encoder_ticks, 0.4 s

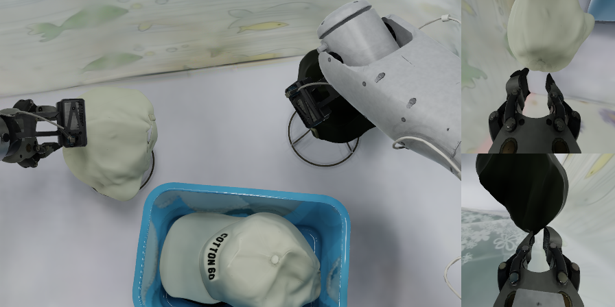R joints 45 -82 -62 -71 -27 -52 25, 579 -219 294, 30 -24 -92, 89 41 18, 17. L joints -39 -53 66 -75 40 -36 16, 546 276 240, 29 -39 -88, -94 6 -34, 32. Camera 193 41 1269, 26 -4 -96, -14 -99 0
2554,1115,1339,1246,1737,1451,2332,17,1600,1441,2801,1190,2503,1636,2229,32

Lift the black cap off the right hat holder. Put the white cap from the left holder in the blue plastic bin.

2554,1115,1339,1246,1737,1451,2332,0,1609,1431,2797,1185,2488,1644,2211,0
